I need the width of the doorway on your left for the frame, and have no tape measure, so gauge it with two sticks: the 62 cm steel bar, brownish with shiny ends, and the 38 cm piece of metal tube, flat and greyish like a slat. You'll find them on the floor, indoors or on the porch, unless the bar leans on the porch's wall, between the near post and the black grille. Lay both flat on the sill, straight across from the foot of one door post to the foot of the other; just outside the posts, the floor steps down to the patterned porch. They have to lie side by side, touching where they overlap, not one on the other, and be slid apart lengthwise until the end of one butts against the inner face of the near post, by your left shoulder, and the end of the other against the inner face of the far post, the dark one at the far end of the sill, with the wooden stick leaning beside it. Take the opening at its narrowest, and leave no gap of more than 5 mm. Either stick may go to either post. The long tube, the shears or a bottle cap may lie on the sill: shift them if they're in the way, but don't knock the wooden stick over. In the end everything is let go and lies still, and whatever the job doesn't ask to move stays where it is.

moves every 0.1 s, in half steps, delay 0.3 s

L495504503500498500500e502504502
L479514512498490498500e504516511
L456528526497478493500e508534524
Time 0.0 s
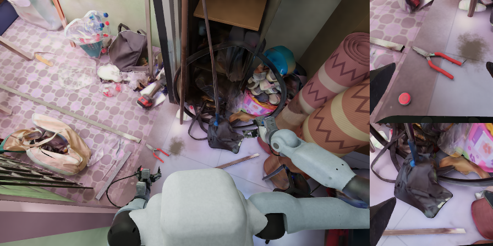C567 R586775352484584553594496534102e648674246 L448814311504559581600502494101e435736167

L440542537497468493500e509548538
L426558543494460491500e512560551
L426574545491454486500e516570566
L426582547487450485500e517576581
L436592545483450482500e519576593
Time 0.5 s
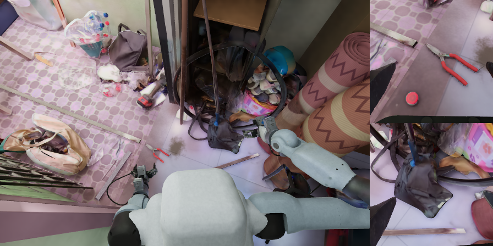C567 R586775352484584553594496534102e648674246 L436823317489562578599496517101e437745175

L453594544480450478500e520574606
L476596542474454475500e520568616
L499590545472458474500e520560626
L524578545471464472500e519550632
L548562546467472471500e519538634
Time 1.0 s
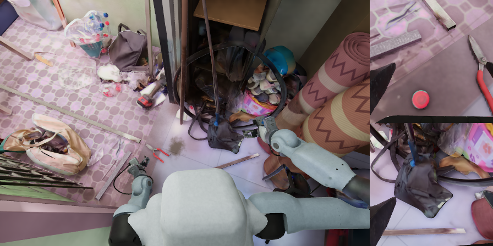C567 R586775352484584553594496534102e648674246 L422844326471576558581487557101e441760195

L562542549467478471500e519528634
L574524551468484473500e518516630
L575506545472492476500e516506619
L573492543476496477500e514498605
L564484537478498479500e513494592
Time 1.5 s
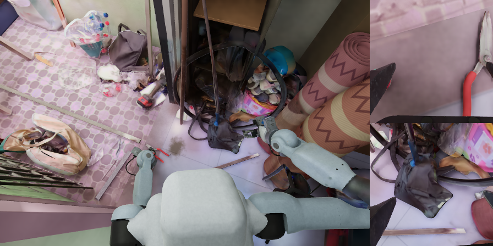C567 R586775352484584553594496534102e648674246 L433860335482595524558490581101e446771227

L553480531483502484500e509490577
L540482524488504489500e508492554
L524490513493502495500e504494533
L509496506e501498515
hold
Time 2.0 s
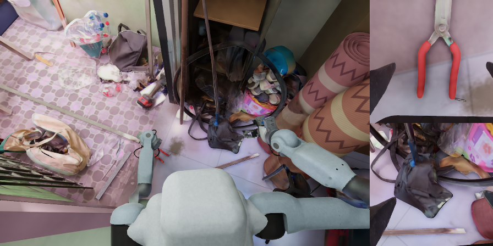C567 R586775352484584553594496534102e648674246 L449857343499600504554497584101e449771250

hold
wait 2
L501510494490502490483
L502518492481502480483
L493520495480502478488e456478557
L491522492480502478500e446474559
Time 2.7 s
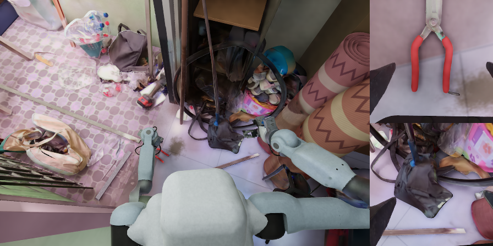C567 R586775352484584553594496534102e648674246 L452857344502600501555498583099e449770255

L484526489479504484500
L494526491481502484500
L497516495490500490500e468476539
L491516496494500497500e466484520
L491518496
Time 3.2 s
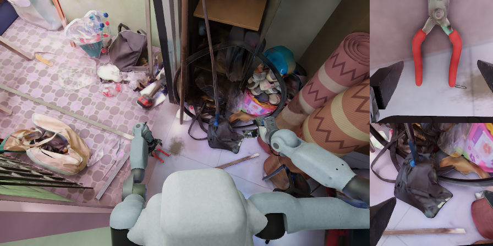C567 R586775352484584553594496534102e648674246 L453862342522596483557501582085e441765267

L496516497
L498514500498500498500
L498514500e474484517
L498514500e470482519
L487512495
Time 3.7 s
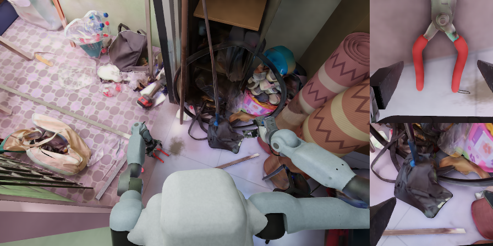C567 R586775352484584553594496534102e648674246 L452866341526594479557502582085e436761274

L494504499
L498500502
hold
hold
hold
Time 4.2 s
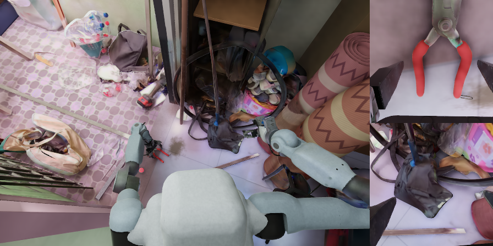C567 R586775352484584553594496534102e648674246 L452868341526594479557503582085e433759276

L500500502500500500460
L500500502500500500460
L500500502500502500471
L500500500498502500483
L500500500500500500483
L500500500500500500483
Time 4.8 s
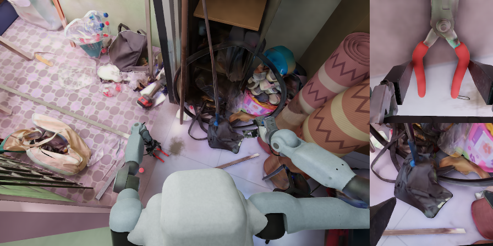C567 R586775352484584553594496534102e648674246 L452868341526594479558502582063e433759276

L506474501
L512448502
L542458516
L565480521e498496508
L565492511e493490513
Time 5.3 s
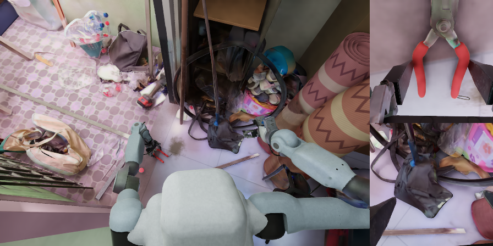C567 R586775352484584553594496534102e648674246 L452866340525594477558504581063e433759275

L553496510
L559496513
L571496514
L569496513e511488527
L566498515e508484530
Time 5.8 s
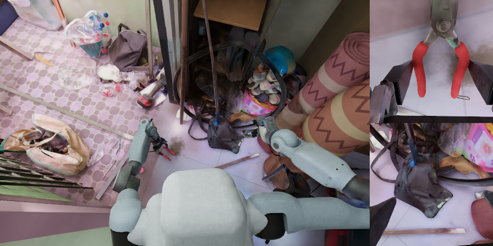C567 R586775352484584553594496534102e648674246 L466862343526594478557503582063e434759276

L555498513
L557500511
L551504510
L541504508e509484526
L531504506e499482526
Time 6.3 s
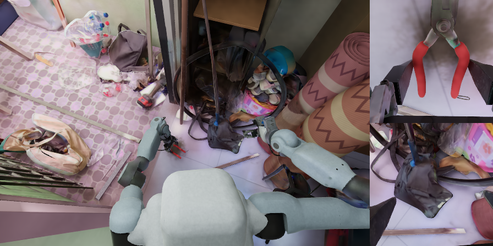C567 R586775352484584553594496534102e648674246 L484861346526594478558503582063e440757282

L507512505
L502518502
L504516501
L504514503
L503512505e500486518
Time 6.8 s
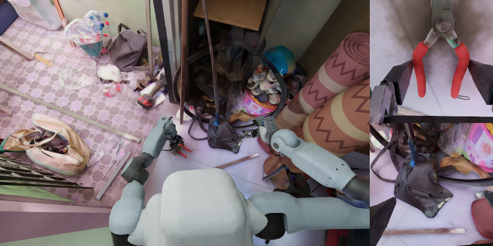C567 R586775352484584553594496534102e648674246 L491864347526594479558503582063e443755286

L502512502e499486518
L493514503
L498508502
L504500503
L504498503
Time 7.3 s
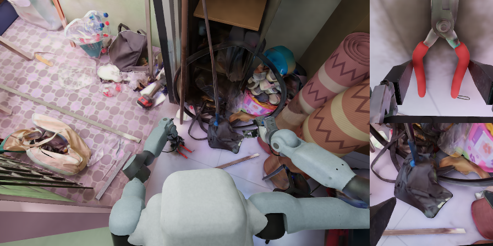C567 R586775352484584553594496534102e648674246 L491867347526594479558503582063e445753289

hold
L502498502
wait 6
L502500500500500500516
L502500500500500500516
L500500500500500500513
L496502497
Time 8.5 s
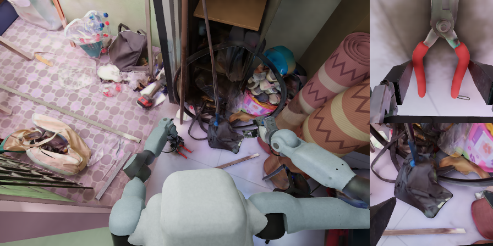C567 R586775352484584553594496534102e648674246 L491868347526594479558503582064e445752290

L496502497
hold
hold
L496462499500502500500
L489424502500504502500
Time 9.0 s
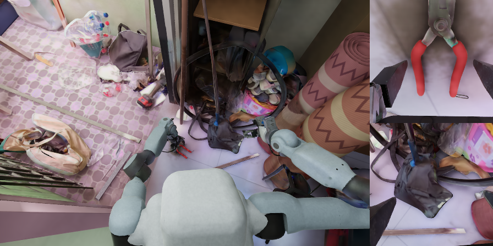C567 R586775352484584553594496534102e648674246 L492868348526594479558502582077e444752289

L472422517506516503500
L461440525509528506500
L458464518507524507500e461468523
L471476515505516505500e469468524
L471486511503514507500
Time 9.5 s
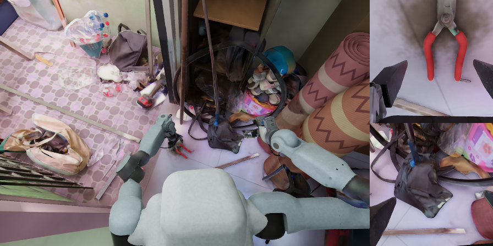C567 R586775352484584553594496534102e648674246 L485855348521595477566504575077e437751288

L482490507501510504500
L486490508502508502500
L485492505502506502500e483480513
L484492507502506502500e481478515
L482490509503508505500
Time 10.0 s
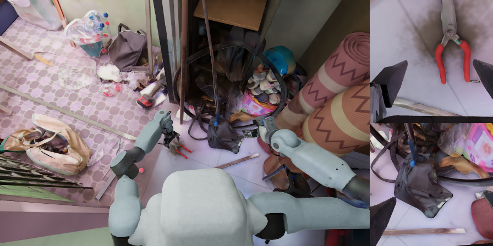C567 R586775352484584553594496534102e648674246 L480851350515596477574504567077e431747292

L489492506502506502500
L493496503
L497498504
L498498502
L498498502
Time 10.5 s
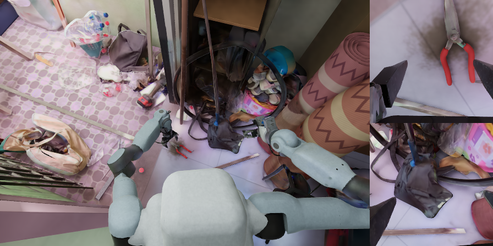C567 R586775352484584553594496534102e648674246 L477850351513597477577505564077e429744294

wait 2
L499500504e500498502
L500500510506504503500e497496504
L503498517509508504500e497490507
L508496524513512505500e496486511
L508496532517514507500e495480517
L510496534519518508500e494474521
L510496534521522508500e491470523
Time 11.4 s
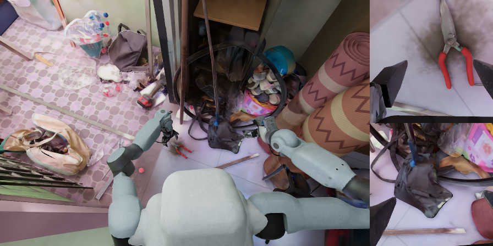C567 R586775352484584553594496534102e648674246 L477850354509598483580503560077e428742295

L508498534523526509500e491466525
L510500531525530509500e491462525
L507502526524532511500e491460527
L503506517522536510500e491456527
L498508508521538508500e489452526
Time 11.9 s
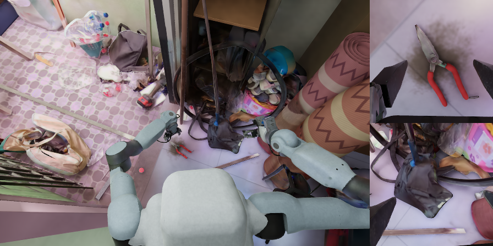C567 R586775352484584553594496534102e648674246 L479849363502600500589499546077e426735300

L489514496517540507500e487450524
L479518482515540509500e487448524
L469522470513540509500e488446522
L458524455507542507500e488444520
L442526444502540509500e488444518
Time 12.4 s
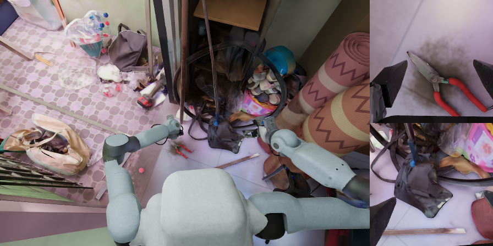C567 R586775352484584553594496534102e648674246 L479852366498598521599499512077e423722307

L429524435498536508500e489444516
L419522425495534507500e489444514
L406518418491532506500e489446512
L399514411489530506500e490448508
L393508410486526508500e491452506
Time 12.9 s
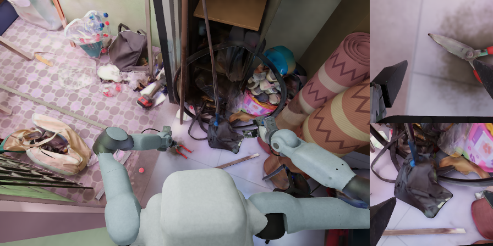C567 R586775352484584553594496534102e648674246 L465858352502597524597504477077e421709311

L394502406484520507500e491454504
L399494411485516505500e491456502
L405488414485514503500e491460502
L413486422485510503500e494464501
L424484432487508504500e496470501
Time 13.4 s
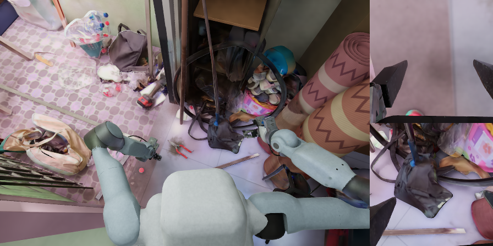C567 R586775352484584553594496534102e648674246 L441860330502599511590503456077e418697313

L441484446489506502500e496476499
L457488459491504502500e496482499
L476492477e498490500
L492496490e500496500
hold
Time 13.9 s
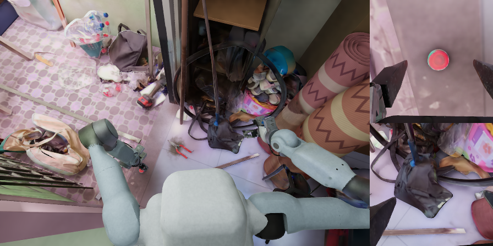C567 R586775352484584553594496534102e648674246 L425856315500600502587500450077e417690313

hold
hold
hold
L502520498500500500479
L506536499500500500479
L508540500500500500485
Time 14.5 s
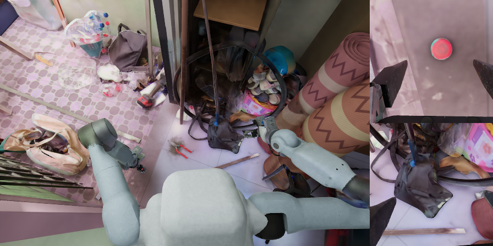C567 R586775352484584553594496534102e648674246 L422856313500600500586500450077e417690313

L507528503
L506522503
L504520503
L504520503
L504518503
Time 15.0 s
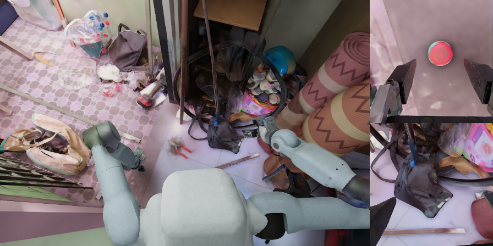C567 R586775352484584553594496534102e648674246 L423862312500600500586501449057e418696313

L504516503
L504516503
L504516503
L504510503
L504504503
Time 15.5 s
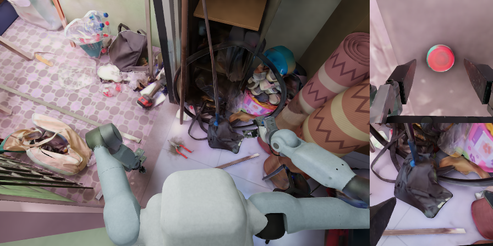C567 R586775352484584553594496534102e648674246 L423866312500600500586501449057e419700313

L504502503
L504502503
hold
hold
hold
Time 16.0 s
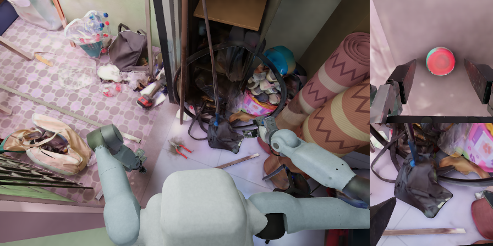C567 R586775352484584553594496534102e648674246 L423868313500600500586500449057e419702313

hold
L500500500500500500463
L500500500500500500463
L500500500500500500475
L500500500500500500489
L500500500500500500489
L500500500500500500489
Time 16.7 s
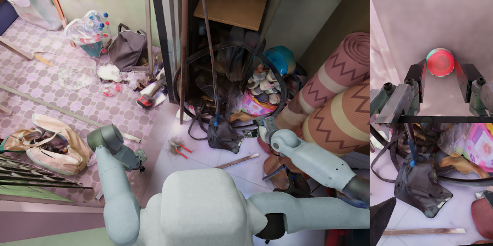C567 R586775352484584553594496534102e648674246 L424868313500600501586500450032e420701313

L506474499500502500490
L515448499500504500490
L539458497500514500490
L561482489500522500490
L560494485498520498490
L560496487498518500490
L565496492500520500490
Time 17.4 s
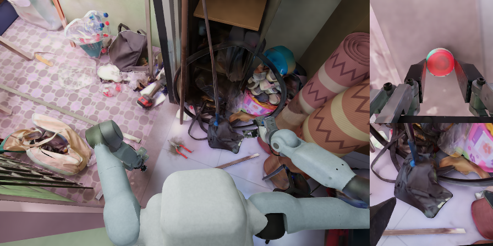C567 R586775352484584553594496534102e648674246 L429862313500600501583501444032e421696315

L571498489500522498490e517506505
L557502489500520500490e504512501
L551504488498514500490
L547504491498514500490
L534504494500512500490
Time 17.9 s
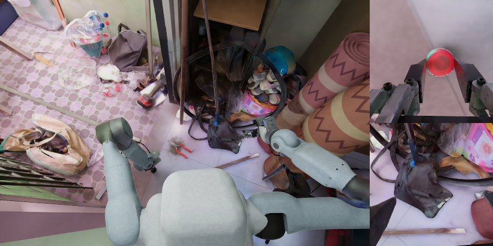C567 R586775352484584553594496534102e648674246 L445861311500600501571501430032e430696318

L515502495500506500490e477512491
L505510495e464520485
L503518496
L504518499
L500516502
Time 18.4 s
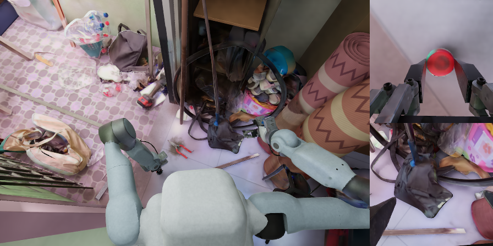C567 R586775352484584553594496534102e648674246 L453862310500600500564500424032e431699318

L502514500e484520489
L502514500500502500490e478522488
L500516500
L500510502
hold
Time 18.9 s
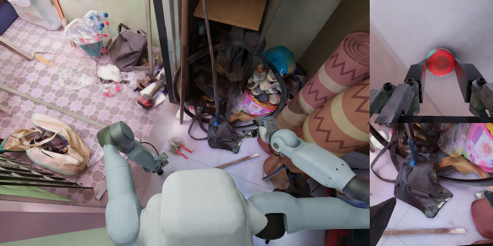C567 R586775352484584553594496534102e648674246 L454867309501600500564500423032e428704316

hold
hold
hold
L500500500500502500519
L500500500500502500519
L498500500500500502514
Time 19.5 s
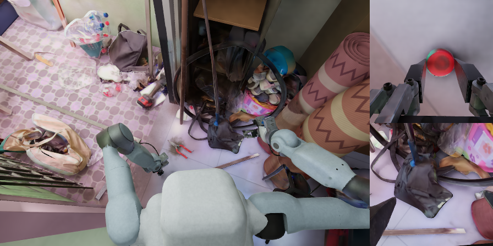C567 R586775352484584553594496534102e648674246 L454868309501600500564500424032e427706315

hold
hold
hold
hold
L504462501
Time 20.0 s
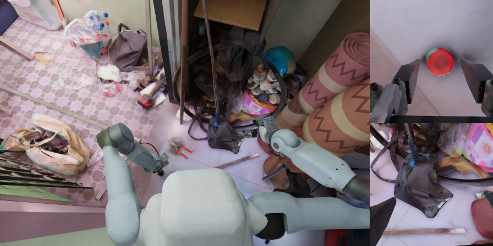C567 R586775352484584553594496534102e648674246 L454868309500600500564500423049e427705315

L510422500500502498500
L540436502503504494500
L561468500503508493500
L571486493502508490500e502506500
L569490503504508491500e498512498
L571496500503506493500
L578498497504508491500
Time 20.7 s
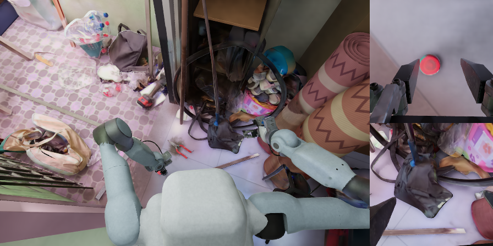C567 R586775352484584553594496534102e648674246 L462857310504600502561500421049e427698317

L554498494502506492500
L551500498501506494500e497522495
L565500500503508493500e499528494
L579498501504508491500
L551498500503506494500
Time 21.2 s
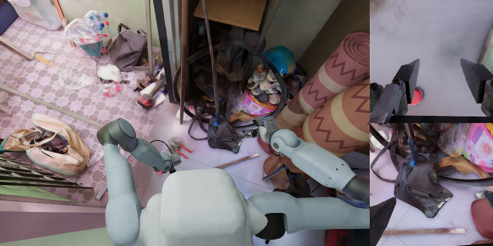C567 R586775352484584553594496534102e648674246 L478856311510599505556499417049e430701317

L552498504503506494500e501522494
L562500504503506493500e502530492
L579498503504506491500
L551498502503506494500
L551498502503506493500e502524492
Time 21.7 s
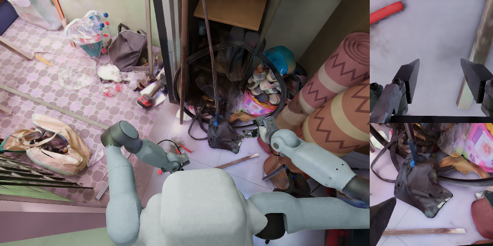C567 R586775352484584553594496534102e648674246 L495856312517598508550498414049e432707316

L560500504503506493500e502534490
L575498500504506491500
L555498502503504493500
L551498502503506494500
L562500506505508493500e510534490
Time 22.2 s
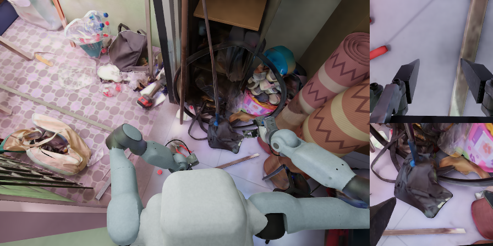C567 R586775352484584553594496534102e648674246 L509855312523597510545498411049e434712315

L579496503504508491500e511544486
L549500499501502494500
L550498504503504494500
L562498504503508493500
L575498502504508491500e521536488
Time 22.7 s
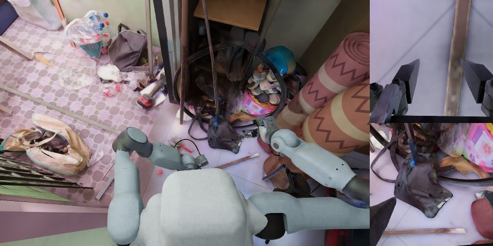C567 R586775352484584553594496534102e648674246 L525855313530595511540498408049e439720314

L550500504503504494500e503538482
L539500497501502494500
L538498503503504494500
L538498501501504496500
L533500500501504496500e505524487
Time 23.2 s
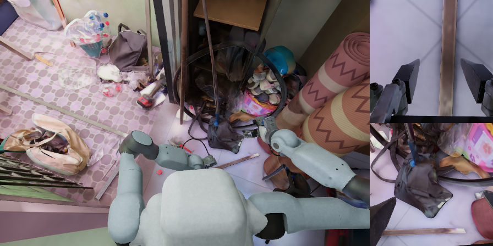C567 R586775352484584553594496534102e648674246 L539855314536592513535499406049e444725312

L524500503e495526485
L516502499
L516498501500500498500
L516498501503502496500
L516500499
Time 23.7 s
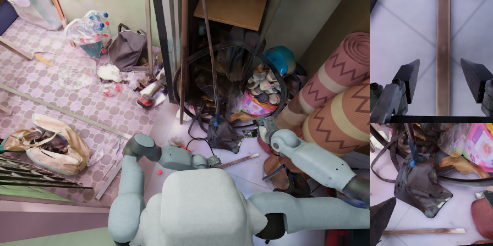C567 R586775352484584553594496534102e648674246 L546854315539591513532500405049e446729310

L517502497e500518490
L511500498500502498500e494518489
L505500497
hold
hold
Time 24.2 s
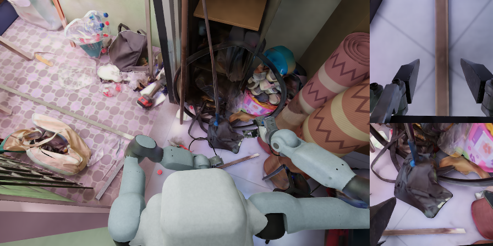C567 R586775352484584553594496534102e648674246 L550854315541590513531500405049e447731309

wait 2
L506522499500500500494
L510538500500500500494
L507544497500500502495
L502532500
L500526500e501526482
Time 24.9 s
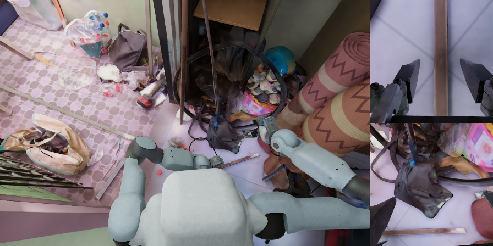C567 R586775352484584553594496534102e648674246 L551857315541590514531500405046e447733307

L500524500e496526479
L498522498
L498516502
L502514502
L500516498
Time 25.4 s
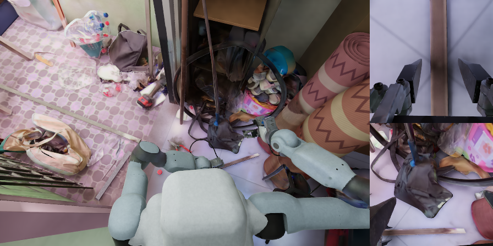C567 R586775352484584553594496534102e648674246 L551865315540590513531500405043e450739303

L498518498e497520483
L498512498e493520482
L498506498
hold
hold
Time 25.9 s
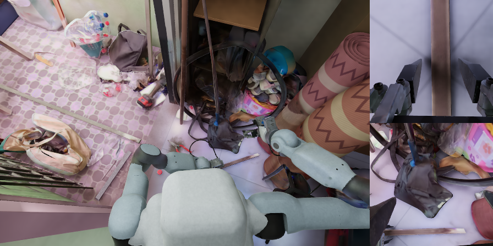C567 R586775352484584553594496534102e648674246 L552868315541590514530501405043e451742302

hold
L498500502500500500460
L500500502500500500460
L500500502500500500470
L500500500500500500480
